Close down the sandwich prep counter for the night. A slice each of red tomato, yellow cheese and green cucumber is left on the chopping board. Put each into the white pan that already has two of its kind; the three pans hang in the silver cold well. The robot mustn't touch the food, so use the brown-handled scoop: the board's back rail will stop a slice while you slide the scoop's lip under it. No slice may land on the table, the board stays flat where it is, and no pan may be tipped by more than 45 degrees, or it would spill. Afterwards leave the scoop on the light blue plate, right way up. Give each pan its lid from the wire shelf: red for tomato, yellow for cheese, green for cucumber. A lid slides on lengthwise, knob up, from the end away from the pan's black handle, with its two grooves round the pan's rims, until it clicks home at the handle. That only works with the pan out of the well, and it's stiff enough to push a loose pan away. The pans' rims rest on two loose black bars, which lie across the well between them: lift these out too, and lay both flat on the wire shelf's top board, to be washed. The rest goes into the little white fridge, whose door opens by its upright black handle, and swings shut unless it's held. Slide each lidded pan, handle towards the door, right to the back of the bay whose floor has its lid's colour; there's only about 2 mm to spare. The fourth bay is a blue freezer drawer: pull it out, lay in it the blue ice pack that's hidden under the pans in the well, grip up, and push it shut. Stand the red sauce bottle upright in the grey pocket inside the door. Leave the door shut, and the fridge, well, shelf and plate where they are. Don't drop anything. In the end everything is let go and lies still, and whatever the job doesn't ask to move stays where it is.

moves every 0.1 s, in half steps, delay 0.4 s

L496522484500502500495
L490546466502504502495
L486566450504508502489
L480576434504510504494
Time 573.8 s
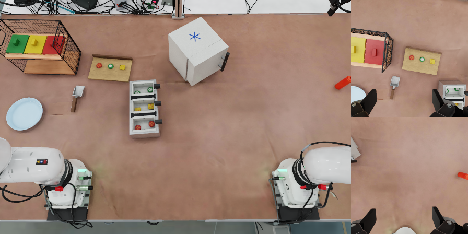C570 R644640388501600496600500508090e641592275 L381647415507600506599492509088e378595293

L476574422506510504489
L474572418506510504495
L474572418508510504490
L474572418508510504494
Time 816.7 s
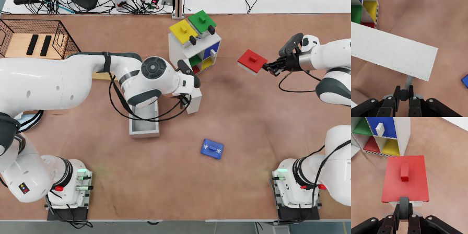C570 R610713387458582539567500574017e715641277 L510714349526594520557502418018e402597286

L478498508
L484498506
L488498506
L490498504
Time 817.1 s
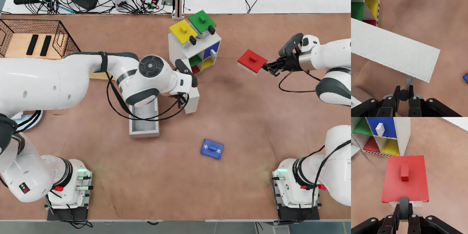C570 R610713387458582539567500574017e715641277 L507714350525595519557502418017e401596285

L490498504
L492498504
L496498504
hold
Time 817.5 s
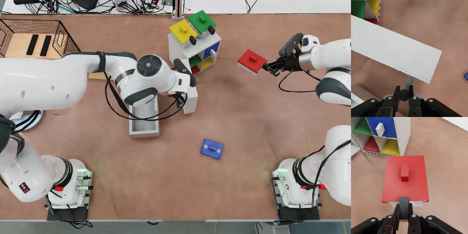C570 R610713387458582539567500574017e715641277 L506714350525595519557502418017e400596285

L504498502
L504498502
L504498502
L504498502
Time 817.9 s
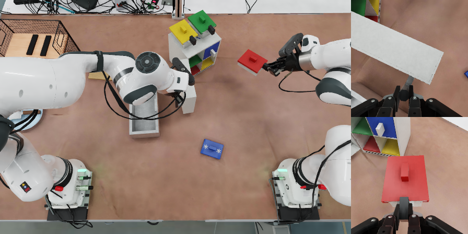C570 R610713387458582539567500574017e715641277 L504714351524596517557500418017e399596285

L504498502
L504498502
L504498502
L504498502
R474510490502502502490 L504498502
R450522480 L504498502
R424530470502504504490 L504498502
R408538466 L504498502
R404542468502502504490 L504498502
R408544472 L504498502
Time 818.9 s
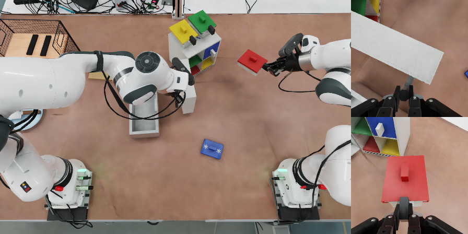C570 R609714387458582539568499573017e715641277 L504714351524596517557500418017e399596285

R412546472502504500490 L504498502
R416546472 L504498502
R416546472502504498490 L504498502
R418546472 L504498502
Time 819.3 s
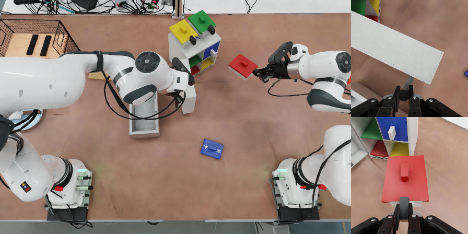C570 R597717381455579542570501572017e715641283 L504714351524596517557500418017e399596285

R420546472502504496490 L504498502
R422548476504504496490 L504498502
R420546478504504496490 L504498502
R418544478504504498490 L504498502
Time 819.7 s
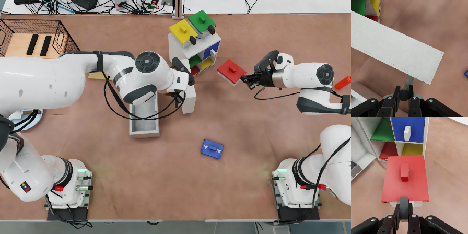C570 R583722376454578544571503570017e711641295 L504714351524596517557500418017e399596285

R418542488 L504498502
R422538496 L504498502
R434532504502500500490 L504498502
R450530518502498500490 L504498502
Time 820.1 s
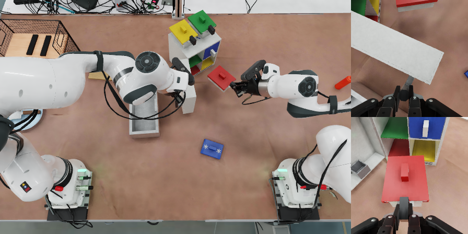C570 R572728370455577546573502568017e706642307 L504714351524596517557500418017e399596285

R464528528504496500490 L504498502
R474526534504494500490
R482522530
R482518524502494498490
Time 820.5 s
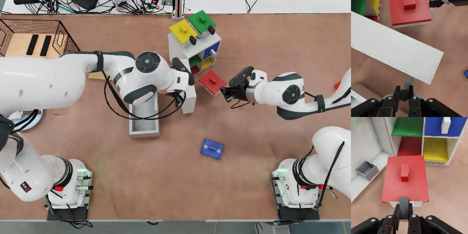C570 R561733367455577546573502568017e700645319 L504714351524596517557500418017e399596285

R482516520502492498490
R480516520502490498490
R480516520504488496490
R482518522504488496490
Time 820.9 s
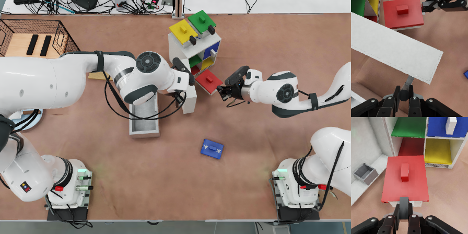C570 R558736370454576546573502568017e698649323 L505714350524596517557500418017e400596285

R482514518504488496490
R486512512504490496490
R488510508504490496490
R490508506504492496490
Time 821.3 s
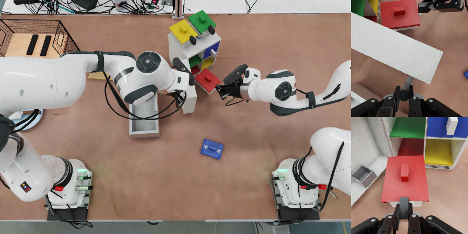C570 R557737372454576546573503569017e697650325 L505714350524596517557500418017e400596285

R490508504504492496490
R490508504504492498490
R492506504502492498490
R494504504
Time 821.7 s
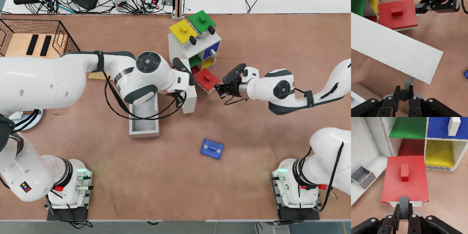C570 R556738374453576545572503569017e696651326 L505714350524596517557500418017e400596285

R498502504
hold
hold
hold
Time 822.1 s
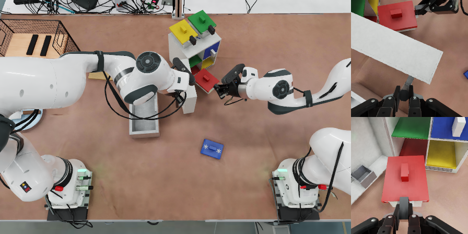C570 R555739374453576545570501572017e695651327 L505714350524596517557500418017e400596285

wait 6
R496500506
R488500514
R482500522
R474502528
R468502528498500502490
R464504528
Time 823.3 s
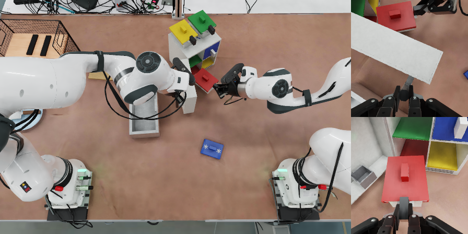C570 R555739375452576545569501572017e694651328 L505714350524596517557500418017e400596285

R470504518
R478504510
R486504504
R492504500
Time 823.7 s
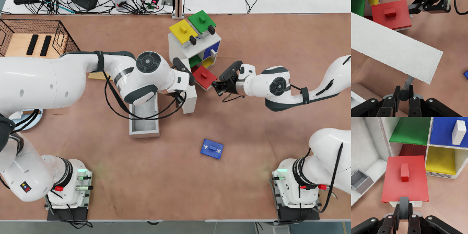C570 R553738379453575546569500572017e692651329 L505714350524596517557500418017e400596285

R498504502496502500490
R502502506498504500490
R506502508498506500490
R510502510500508500490
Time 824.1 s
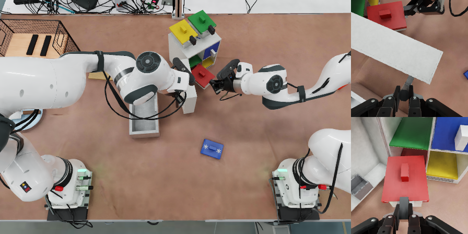C570 R550738380452575546569501572017e690652331 L505714350524596517557500418017e400596285

R510502508500508500490
R508502506500506500490
R508500504500506500490
R508500504500506500490
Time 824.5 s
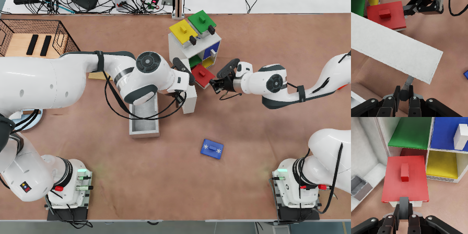C570 R551739381452575545570502571017e691653332 L505714350524596517557500418017e400596285

R502500504500510500490
R498500502500514500490
R490498500500518500490
R484496500502518500490
R482496500502520500490
R482494502504518500490
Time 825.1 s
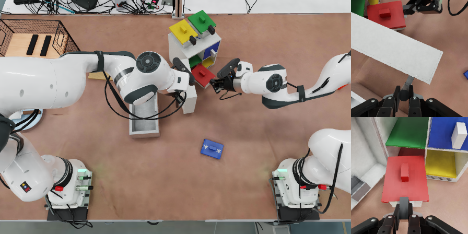C570 R551739382453576545571502570017e690654332 L505714350524596517557500418017e400596285

R482492504504516500490
R482492508506514500490
R486490508506512502490
R490490510506508502490
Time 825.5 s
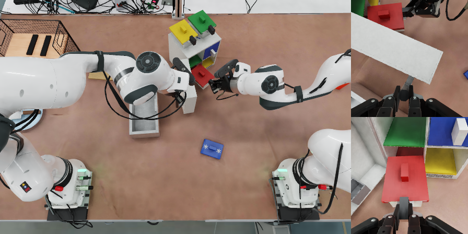C570 R549740381456577547575503566017e689655333 L505714350524596517557500418017e400596285

R492490510506506502490
R494490512506506502490
R494490510506506502490
R494490510506506502490
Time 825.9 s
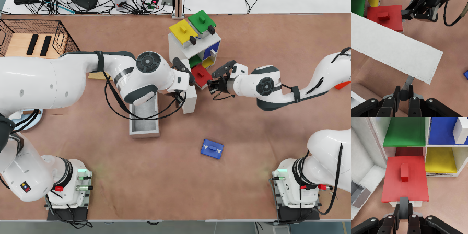C570 R547740380459577548578503562017e686655335 L505714350524596517557500418017e400596285

R494490508506504502490
R498494506506502500490
R500496504
hold
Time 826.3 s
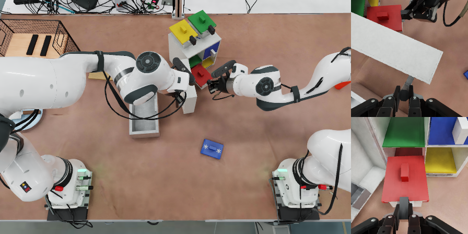C570 R547740381459577549579503561017e686655335 L505714350524596517557500418017e400596285

hold
R504500502
R504500502
hold
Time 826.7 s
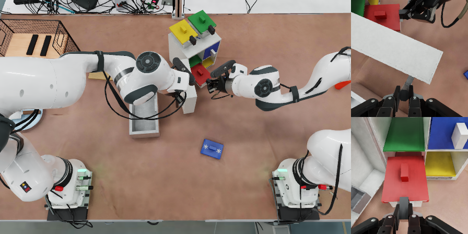C570 R546739382460576551580502560017e685655336 L505714350524596517557500418017e400596285

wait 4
R496500504500504500490
R488500508500506500490
R482500512500510500490
R474502516500512500490
R464504532502510500490
R458508548502506500490
R452510560
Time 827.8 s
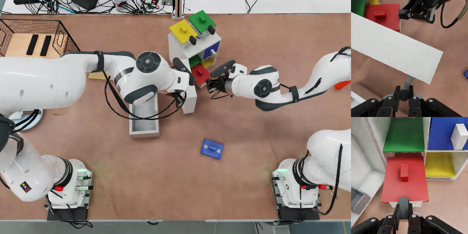C570 R546739382460576552580501559017e685655336 L505714350524596517557500418017e400596285

R450516566500502502490
R450522566
R450526566500498502490
R464524548
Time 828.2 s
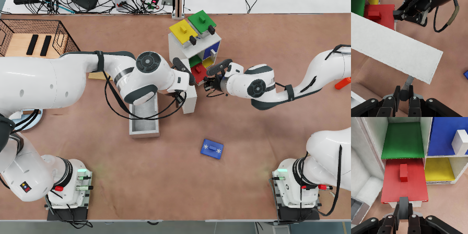C570 R542738386463575555583500556017e680655339 L505714350524596517557500418017e400596285

R466524544
R470522540498494500490
R472520540498492500490
R478520530498492500490
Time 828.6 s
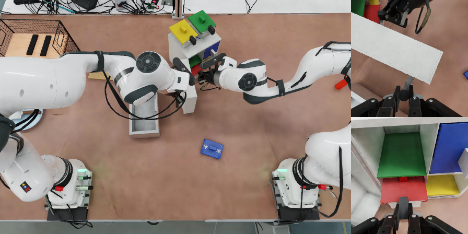C570 R536739395464574557585500553017e674658343 L505714350524596517557500418017e400596285

R480520526498492498490
R482520524498494498490
R486518518498494498490
R486518518498492498490
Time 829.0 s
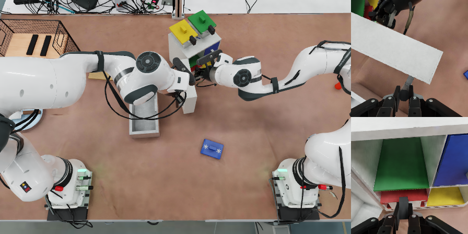C570 R532740400463573557585501553017e670661345 L505714350524596517557500418017e400596285

R486518518498492496490e482504506
R488518516498492496490e484502506
R488518516498492496490
R488516516498492496490
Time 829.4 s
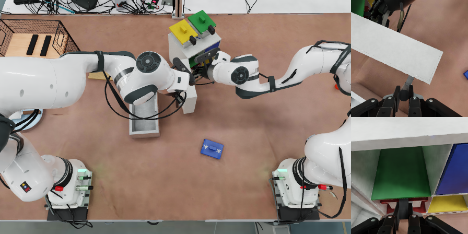C570 R530740403463573557585502553017e668662346 L505714350524596517557500418017e400596285

R490516514498492496490
R492516510498492496490
R494516506498494496490
R494516506498494498490
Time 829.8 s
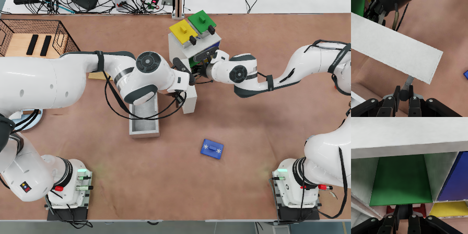C570 R529740405463573558585502553017e667663347 L505714350524596517557500418017e400596285

R494516506498494498490
R494516506498494498490
R494514506498494498490
R494510506498496498490
R496508506
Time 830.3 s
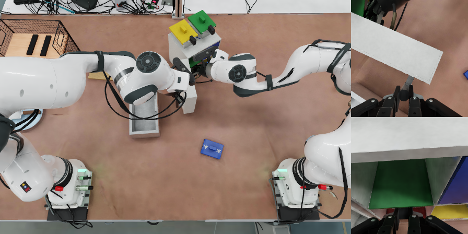C570 R529740405463573558585501553017e666663347 L505714350524596517557500418017e400596285

R496508506
R496508506
R496508506
R496508506
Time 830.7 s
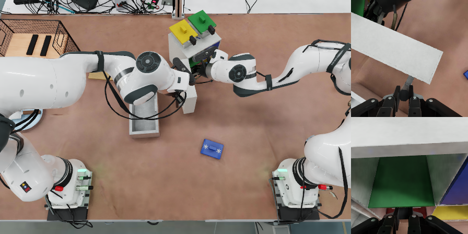C570 R528741406462573557584501555017e666663347 L505714350524596517557500418017e400596285

R496508506
R496508506
R496508506
R496508506
R496508506
R496508506496498498517
R496508506496498498517
R496508506496498498517
R496508500496498500510
R494510484494498500500
R494506480
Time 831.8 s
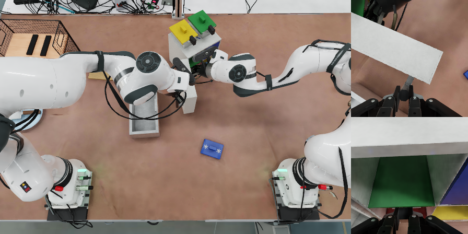C570 R528741406462573557584500555021e666663347 L505714350524596517557500418017e400596285

R498504482
R500502488
R502500492
R504500494
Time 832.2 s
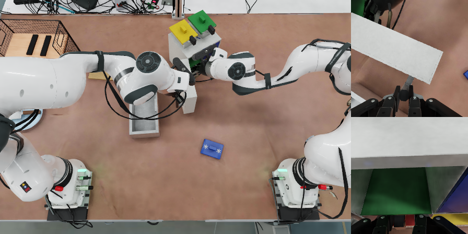C570 R528742408462573557583500555034e665663348 L505714350524596517557500418017e400596285

R504500494
R518496474
R532492456
R546488440
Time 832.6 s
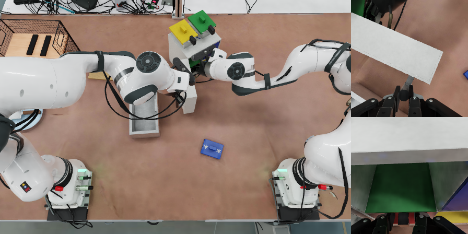C570 R527743407462574556583501555034e664663348 L505714350524596517557500418017e400596285

R558482434
R564468434504506500510
R568454436506508498510
R560434448508508498509
R554422458508508496500
